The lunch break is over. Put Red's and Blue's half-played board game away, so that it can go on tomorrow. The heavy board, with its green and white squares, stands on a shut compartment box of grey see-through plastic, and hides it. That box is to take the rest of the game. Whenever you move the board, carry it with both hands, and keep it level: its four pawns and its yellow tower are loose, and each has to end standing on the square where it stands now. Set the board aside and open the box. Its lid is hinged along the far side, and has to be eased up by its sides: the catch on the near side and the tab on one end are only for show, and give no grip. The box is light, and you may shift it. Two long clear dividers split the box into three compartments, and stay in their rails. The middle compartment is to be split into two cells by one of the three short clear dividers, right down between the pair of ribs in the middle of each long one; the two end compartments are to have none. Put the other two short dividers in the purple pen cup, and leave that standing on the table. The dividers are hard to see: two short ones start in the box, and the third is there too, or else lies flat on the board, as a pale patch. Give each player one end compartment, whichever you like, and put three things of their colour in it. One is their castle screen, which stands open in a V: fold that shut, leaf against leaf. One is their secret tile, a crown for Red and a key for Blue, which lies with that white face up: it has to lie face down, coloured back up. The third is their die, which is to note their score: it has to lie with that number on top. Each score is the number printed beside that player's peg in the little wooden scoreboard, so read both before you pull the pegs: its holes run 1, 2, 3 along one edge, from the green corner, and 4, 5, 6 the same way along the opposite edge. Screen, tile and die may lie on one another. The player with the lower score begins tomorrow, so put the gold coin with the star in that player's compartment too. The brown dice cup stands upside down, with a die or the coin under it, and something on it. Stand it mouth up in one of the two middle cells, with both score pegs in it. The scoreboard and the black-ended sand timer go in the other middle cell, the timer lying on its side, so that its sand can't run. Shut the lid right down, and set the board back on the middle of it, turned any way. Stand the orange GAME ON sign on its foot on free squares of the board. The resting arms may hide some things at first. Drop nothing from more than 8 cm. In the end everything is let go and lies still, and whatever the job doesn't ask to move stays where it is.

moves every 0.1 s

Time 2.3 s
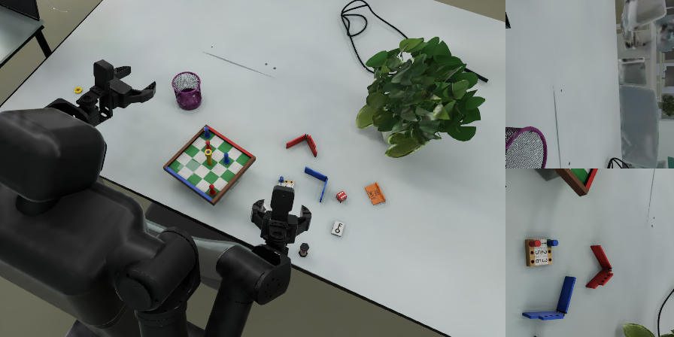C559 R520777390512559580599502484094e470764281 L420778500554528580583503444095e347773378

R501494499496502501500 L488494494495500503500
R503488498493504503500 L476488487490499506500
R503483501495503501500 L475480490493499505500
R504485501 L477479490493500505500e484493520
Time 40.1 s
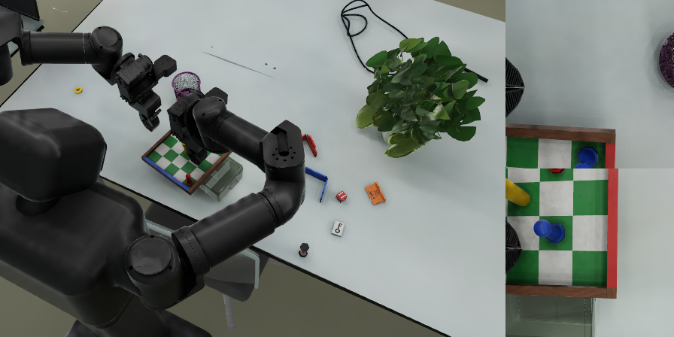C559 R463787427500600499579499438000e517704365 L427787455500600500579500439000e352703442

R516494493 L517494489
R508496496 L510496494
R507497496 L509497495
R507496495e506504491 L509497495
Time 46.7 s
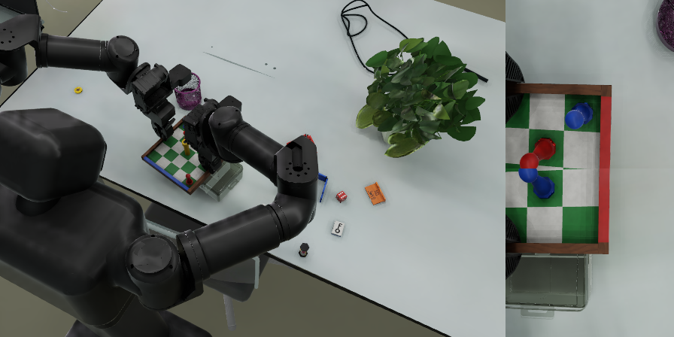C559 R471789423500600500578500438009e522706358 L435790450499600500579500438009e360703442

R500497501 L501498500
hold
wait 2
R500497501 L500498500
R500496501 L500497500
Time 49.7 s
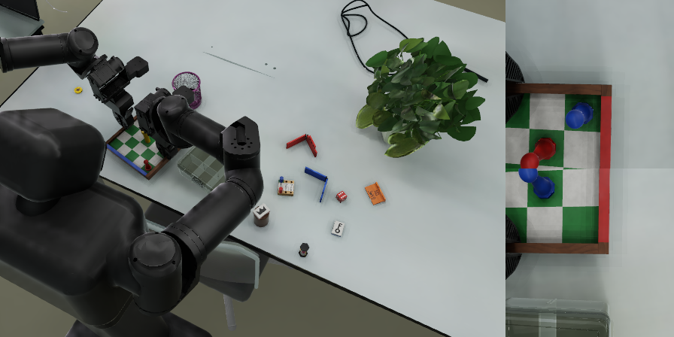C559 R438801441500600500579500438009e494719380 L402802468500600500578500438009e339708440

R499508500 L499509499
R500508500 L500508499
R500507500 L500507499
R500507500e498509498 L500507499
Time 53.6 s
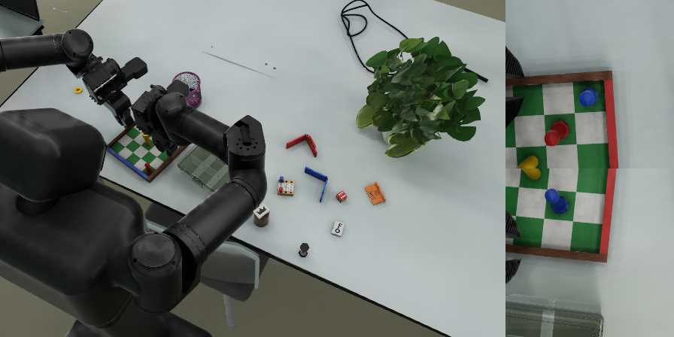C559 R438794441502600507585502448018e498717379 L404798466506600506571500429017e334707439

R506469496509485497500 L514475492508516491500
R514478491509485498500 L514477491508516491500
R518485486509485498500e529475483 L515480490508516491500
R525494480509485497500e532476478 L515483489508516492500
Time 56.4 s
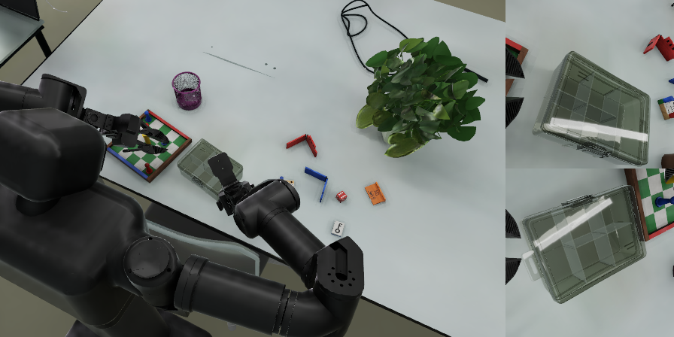C559 R485786404482579558587486547018e533701303 L438788440572569511480536409017e315714428

R502506496502497500500 L504504496502504498500
R502506496501497500500 L503504496501504499500
R503506496501497500500 L504504497501504499500
R504505497502497500500 L505504498502503498500
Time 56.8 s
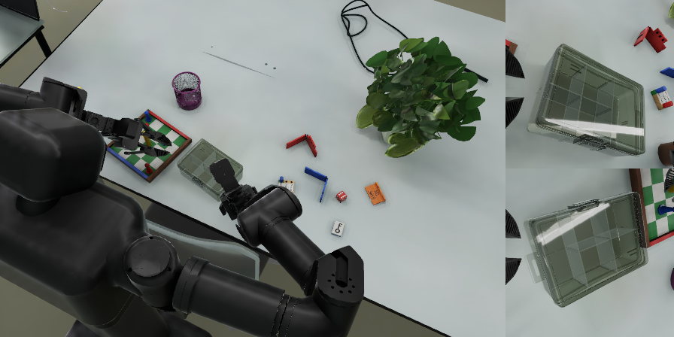C559 R486788403479577560585484551018e532702300 L440789438574567509476539411017e315715428

R503505497 L503503498
R502503498 L501502499
hold
hold
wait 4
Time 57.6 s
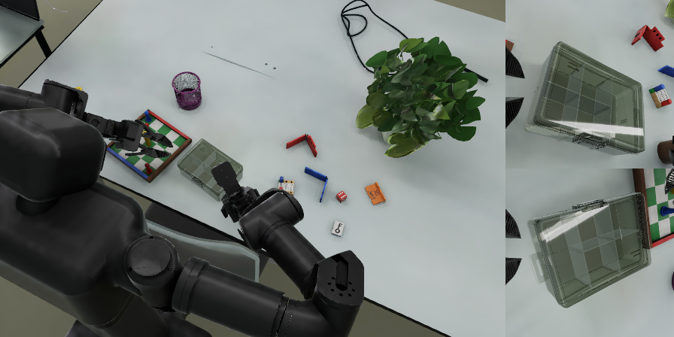C559 R486789402478577560584484551018e532702299 L440790438574566509475540412017e316716429

R497510503500499500483 L503511497500501500483
R494520505500499500483 L507520494500501500483
R489521506500500500489 L510521489499500500489
R487516508 L513515488
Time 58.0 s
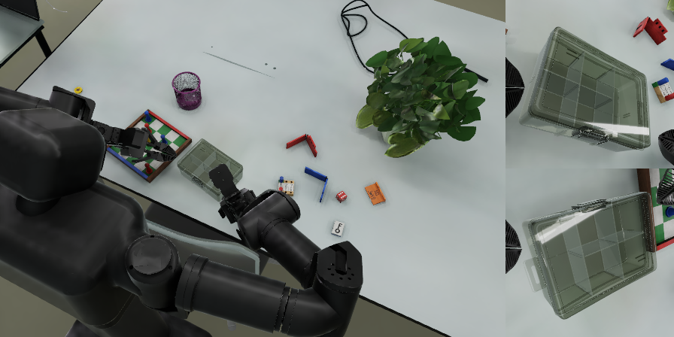C559 R484795404478577560584483551000e533704305 L444796435575566508475540412000e320719430

R487508508 L512508490
R491503507 L509503492
R495500504 L504500496
R495498502 L504498495
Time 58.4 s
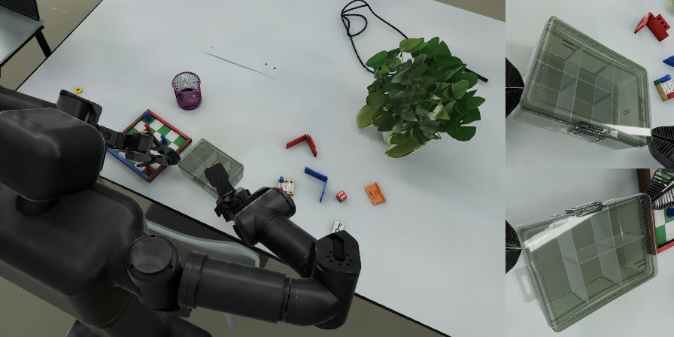C559 R482798406479577560584483551000e534705310 L446798434574566510476540412000e323721431

R495495502 L503495495
R495492502 L503493495
R496485504 L504485496
R498479506 L506479498
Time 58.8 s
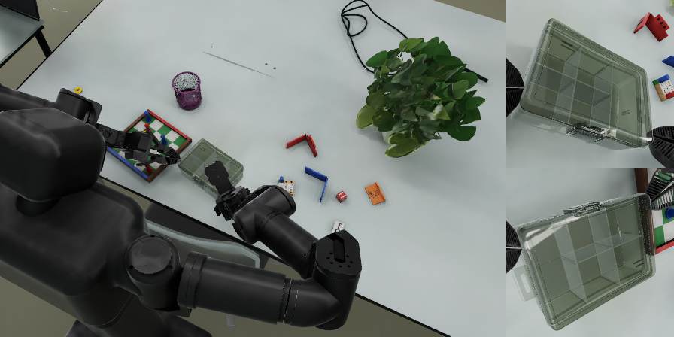C559 R482795406479578559585484551000e534704309 L446796434574567509475539411000e323720431

R499476508 L508475500
R499476508 L508476500
R499477509495499505500 L508477501494502504500
R500478509489499510500 L508478501488502509500
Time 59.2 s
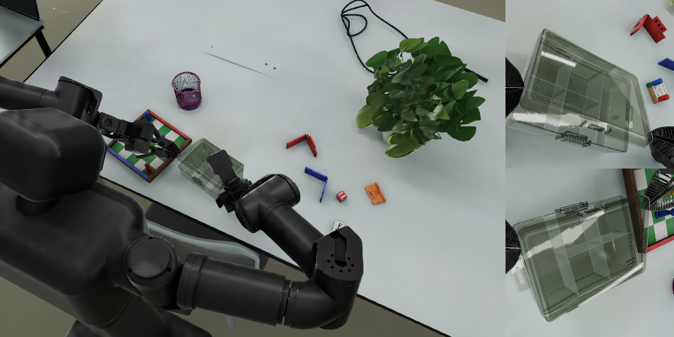C559 R483788407475581553585493552000e534701310 L447790435569572504473531409000e325716433

R504477515488499511500 L512475506487501509500e521491512
R505478515488499511500 L512476506486501509500e524492511
R505479515488499511500 L513478507485501509500
R505480516488500511500 L513479507486501509500
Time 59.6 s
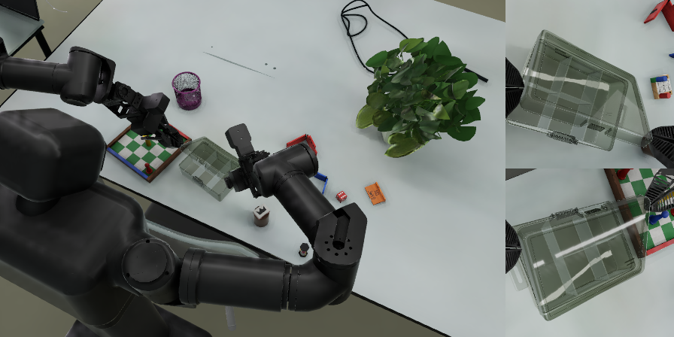C559 R485782410460585535584518551000e534696319 L449783438557581487470506405000e335712438

R506482517487500511500 L514481509486500509500
R506483517487500511500 L514482509486500510500
R507484517487500511500 L514483509486501510500
R507485517487500512500 L514484509485501510500
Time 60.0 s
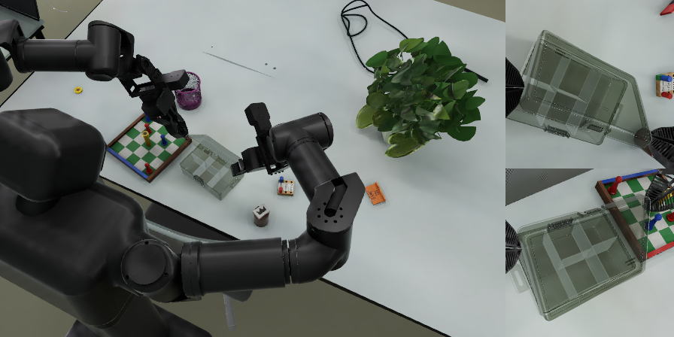C559 R488777414446583517579542545000e533693332 L452779442543585469471480406000e349707442

R506488517489500511500 L514487509486500509500
R505491515491500509500 L513489507489500507500
R502492512492500507500 L511491505492501505500
R499494508496500504500 L508493501495501503500
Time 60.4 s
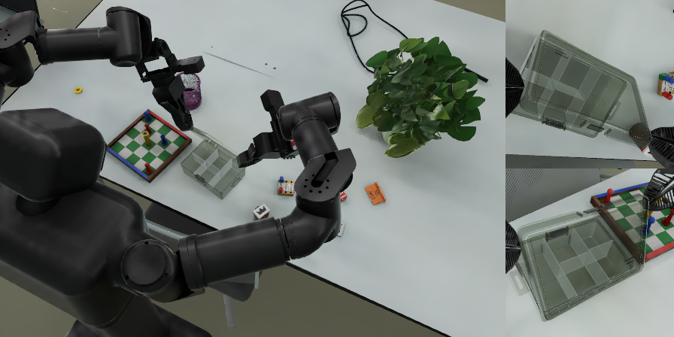C559 R491774418437578506574556537000e530692343 L455776446534584457475464410000e362703442

R499496507 L507494500
R498496507500499502500 L507494500
R498495508 L508494501
R499495508 L508494501498501499500
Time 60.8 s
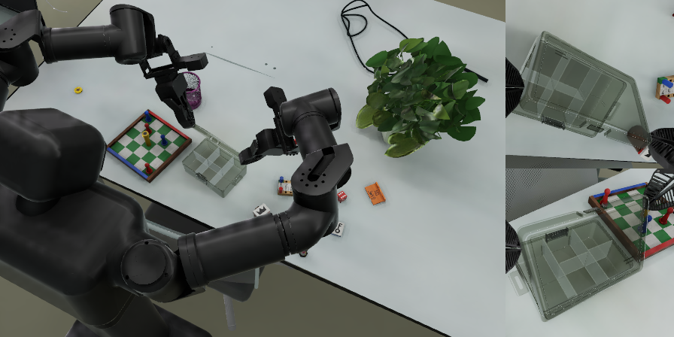C559 R493774420437577505573558536000e528691346 L456775448533584456476463410000e365702442

R499495507500499501500 L508494500
R498496507 L507494500
R496496505 L505495498
R495496503 L505495496
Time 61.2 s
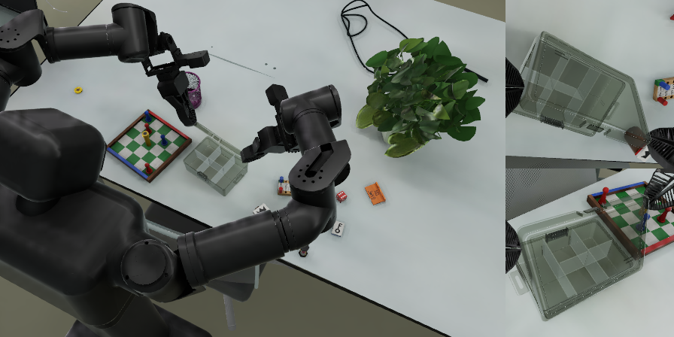C559 R494774421437577505573558536000e528691347 L457775449533583456476462411000e367702442

R495496502 L504495495
R495497502 L504495495
R495497502 L504495495
R495497502 L504495495
R495497502 L504495495
R495497502 L504495495
R502497497 L497495501
R508497492 L491495506
R504499490506500496500 L486508503
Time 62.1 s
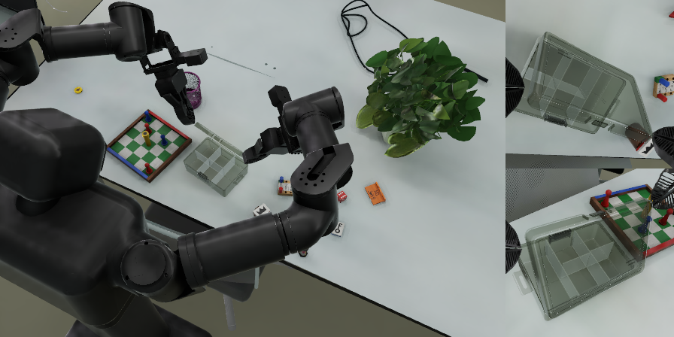C559 R496773419437578506573557537000e529691344 L455775450534583455474462411000e365702442

R495502490511500492500 L485519497
R487500490513499491500 L487522491501502501500
R486500491514498491500 L490519492501503501500
R485500491514498490500 L496512494504504500500
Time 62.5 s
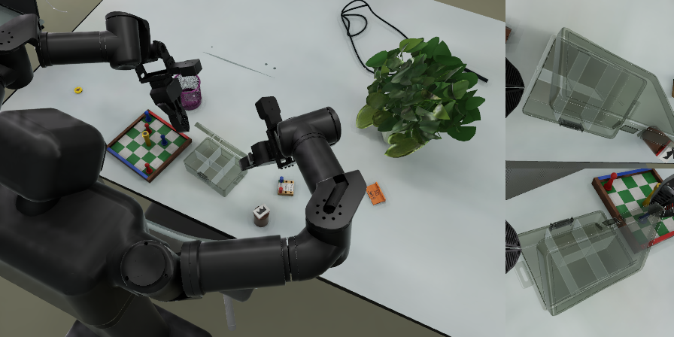C559 R493775416449583521580537546000e533692330 L451782448532584456472464411000e361705442

R485500491513499490500 L498508497506505500500
R479499501513499491500 L501503497506507500500
R475499510514499491500 L501501498507507500500
R470499516513498490500 L503500497508507500500
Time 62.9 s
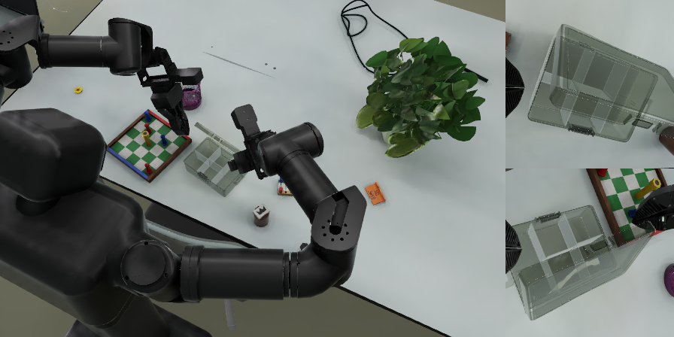C559 R486775418462584538584515551000e534693324 L451785447528588462465472411000e361704442

R469499518513499490500 L503500498508507499500
R478498512508498495500 L502499498504505499500
R478499511507498495500 L501500499504505500500
R476499520511500491500 L501501500506506500500
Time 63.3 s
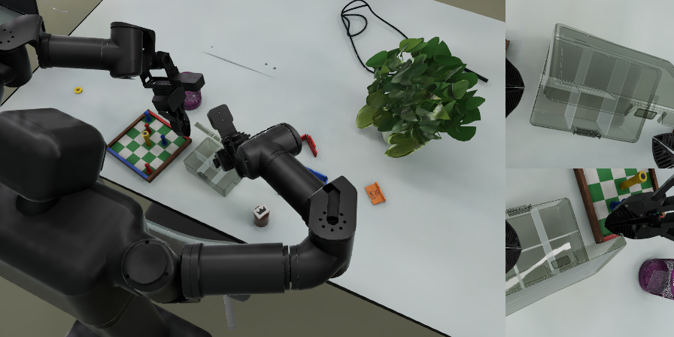C559 R477775425472582550585497552000e534694328 L452785447526591467458479412000e362703442

R477499511507498495500 L502499497504504500500
R498495511 L502499498505504500500
R515488521 L502500499507506500500
R522487529 L503500497507508500500
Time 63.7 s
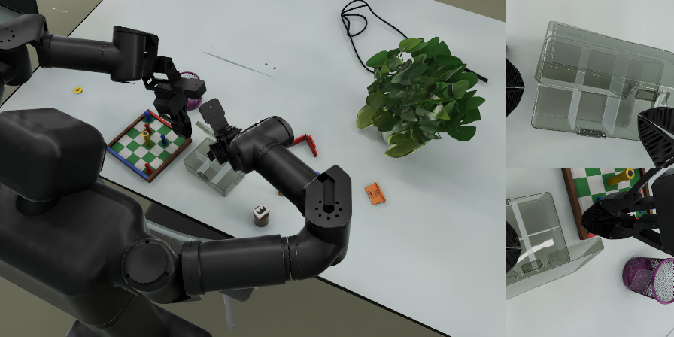C559 R477773431472581552584494554000e533694333 L452786447523593472452486413000e362702442

R523491530 L503501498507508500500
R523496530 L503501498508507500500e501500500
R523498531 L502500498507507500500e500500500
R515498521 L502500496504504499500
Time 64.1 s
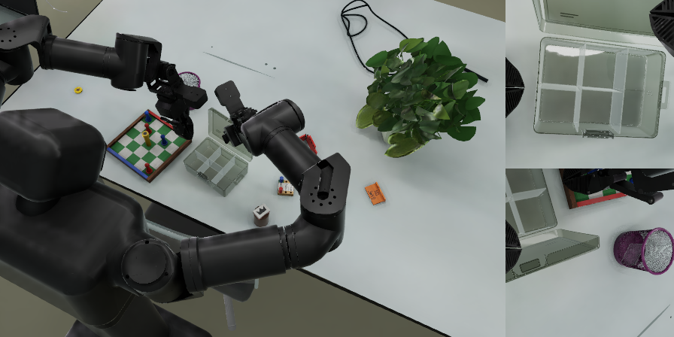C559 R486771443473580553584493554000e531693339 L453787446521596480444495417000e363702442

R513502517 L501501497504504500500
R513505518 L501500498504505500500
R514506518 L502499498504505500500
R508504510 L501499499503502500500
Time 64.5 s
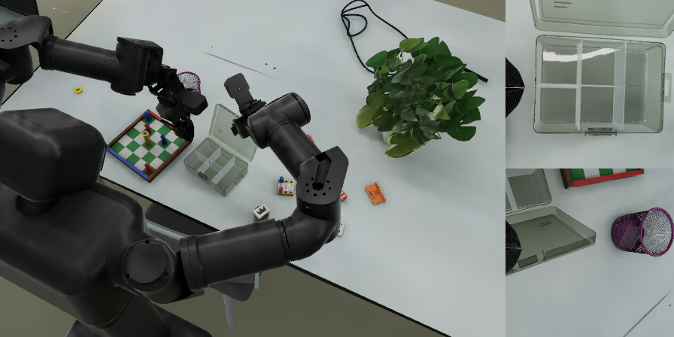C559 R491773449473580553584493554000e530693343 L454787446520597484440499420000e364701442

R505505507
R505506508
R505507508
R504506506
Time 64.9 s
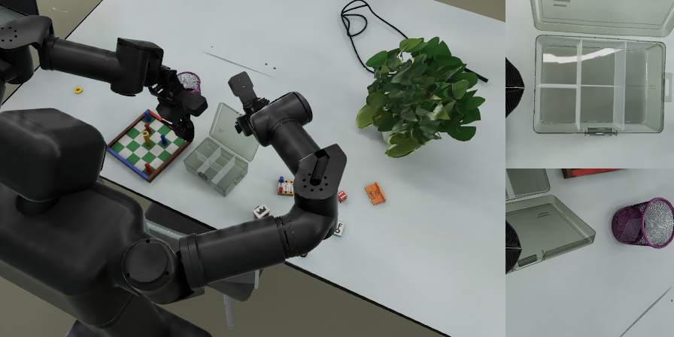C559 R493775452473580553584493554000e529694345 L454787445520597484440500420000e364701442

R503505505
R503504505
R503503504
R503503504
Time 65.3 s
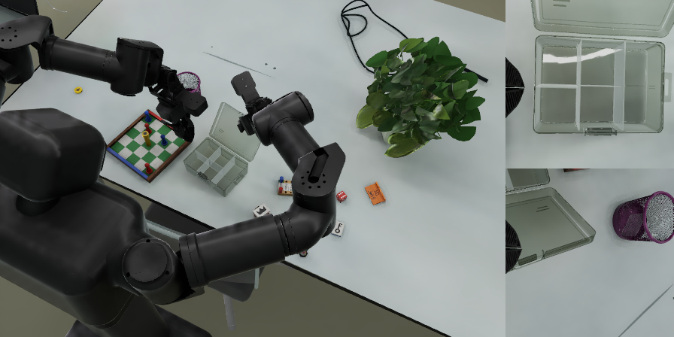C559 R495776454473580553584493554000e528695347 L454787445520597484439500420000e364701442

R502504504
R500503503
hold
hold
